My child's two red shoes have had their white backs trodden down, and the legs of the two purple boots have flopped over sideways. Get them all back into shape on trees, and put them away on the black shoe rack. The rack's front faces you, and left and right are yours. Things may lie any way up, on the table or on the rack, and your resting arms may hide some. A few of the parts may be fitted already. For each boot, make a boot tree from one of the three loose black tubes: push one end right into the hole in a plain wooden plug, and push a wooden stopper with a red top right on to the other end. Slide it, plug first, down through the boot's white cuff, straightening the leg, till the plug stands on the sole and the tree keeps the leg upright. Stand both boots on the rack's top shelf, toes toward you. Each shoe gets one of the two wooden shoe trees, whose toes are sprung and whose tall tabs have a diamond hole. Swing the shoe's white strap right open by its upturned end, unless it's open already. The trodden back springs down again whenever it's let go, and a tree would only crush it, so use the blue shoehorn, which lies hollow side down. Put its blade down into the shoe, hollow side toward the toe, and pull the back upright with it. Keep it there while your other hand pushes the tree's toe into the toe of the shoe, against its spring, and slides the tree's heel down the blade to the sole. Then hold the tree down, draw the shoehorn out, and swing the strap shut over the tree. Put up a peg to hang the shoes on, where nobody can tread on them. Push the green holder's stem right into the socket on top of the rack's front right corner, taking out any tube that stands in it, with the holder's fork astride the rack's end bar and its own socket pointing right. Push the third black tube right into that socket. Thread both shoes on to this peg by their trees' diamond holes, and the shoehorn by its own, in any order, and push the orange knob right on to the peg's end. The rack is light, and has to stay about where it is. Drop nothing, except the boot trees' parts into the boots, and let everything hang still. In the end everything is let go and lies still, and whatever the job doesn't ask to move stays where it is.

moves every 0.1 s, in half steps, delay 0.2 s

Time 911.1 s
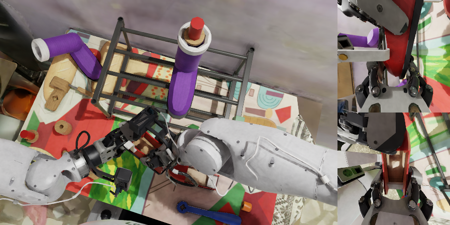C578 R491693261444583500561542567065e585595234 L481692275581533549486591462055e380614264

hold
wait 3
L501500502500500500521
L501500502500500500521
L500500500500500500518
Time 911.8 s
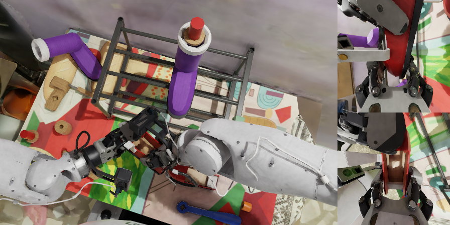C578 R491693261444583500562542567065e585595234 L481692275581533549486591462057e380614264

hold
hold
hold
hold
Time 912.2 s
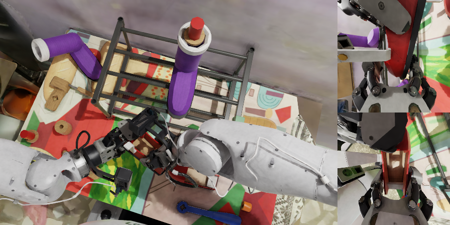C578 R491693260444583500561542567065e585595234 L481692275581533549486591462075e379613263

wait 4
L476490485
L451480471
L450484473
L448492478495496504460
Re491488503 L439496477492496507460e430472395
Re491486503 L445496482494496506471e437478389
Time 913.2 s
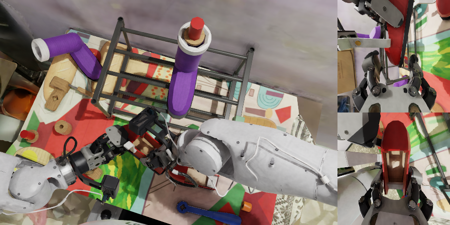C578 R491693261444583500561542567065e584595235 L472690269581534548485591461063e370609251

R490526502507492495490 L444510492489492510490
R475552501515484495490 L439524494483490517500
R472554493513484495490 L445520501486490516500
R474556492511484496490 L446518503486490516500
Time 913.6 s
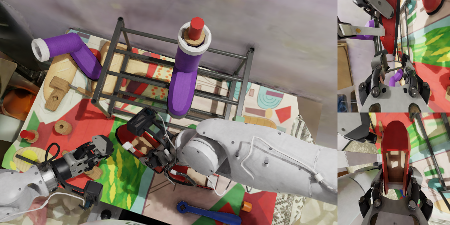C578 R488697262445584502558536573065e580595237 L460693265575547546477585452034e360605231

R471562496515482495490e435512532 L440526498483492519500
R474556492512484493490e435506527 L446522498486492516500
R475556494512482493490 L446522498486492516500
R472562499517480494490 L439526494483492519500e502478470
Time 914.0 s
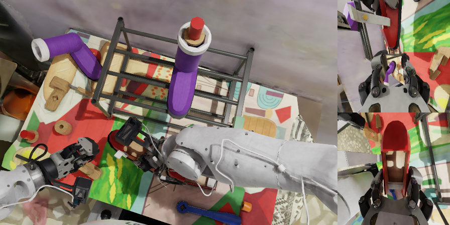C578 R482708260448585504550527582065e570600243 L449698264566560545470576442034e357602214

R475554494513484495490 L446522496486492516500e502478482
R474554492511484496490e430512517 L447524494485492516500
R471562498515482495490e419516516 L438530493481492519500
R476556494514482493490 L446524496487494517500
